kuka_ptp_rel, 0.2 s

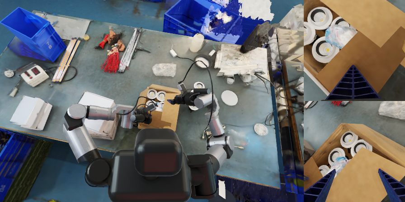R joints -35 -45 8 -98 -72 75 -92, 482 -168 188, 43 57 -70, 52 -79 -33, 88. L joints 89 164 85 -120 54 39 45, 361 -13 149, 29 -50 -81, -86 -50 0, 0. Camera 24 6 1213, 39 -2 -92, -1 -100 2

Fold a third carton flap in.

R: PTP_REL {A1 -0.07, A2 1.00, A3 -2.22, A4 3.93, A5 -1.08, A6 -1.22, A7 3.48}
R: GRIP(96.2)
L: PTP_REL {A1 -0.02, A2 -0.10, A3 0.13, A4 -0.06, A5 -0.21, A6 -0.14, A7 0.01}
